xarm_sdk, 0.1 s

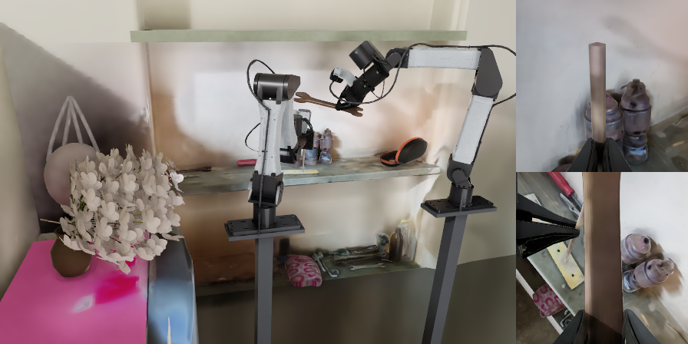R 284 -19 269, 64 37 -67, 71 -62 34, 23. L 356 76 161, 84 -54 2, -53 -84 -2, 7. Camera -956 554 531, 91 -21 -35, -23 -97 1
right.set_servo_cartesian([283.7, -18.6, 268.6, 153.4, -41.5, 67.1])
right.set_gripper_position(200)
left.set_servo_cartesian([356.1, 76.0, 160.9, -34.4, -88.3, -178.0])
left.set_gripper_position(63)

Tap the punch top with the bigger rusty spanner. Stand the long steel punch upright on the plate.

right.set_servo_cartesian([286.5, -18.2, 274.4, 152.9, -42.7, 67.0])
right.set_gripper_position(0)
left.set_servo_cartesian([356.8, 74.1, 166.7, -18.6, -86.8, -194.2])
left.set_gripper_position(0)
